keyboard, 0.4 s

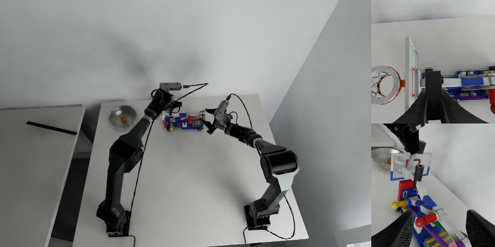R 91 824 611, -74 28 61, 55 -26 79, 56. L -94 821 668, -1 84 54, 100 0 1, 14. Camera 1029, 0 82 57, 100 1 0

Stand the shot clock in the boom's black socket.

L> a1 f1 s1 x14
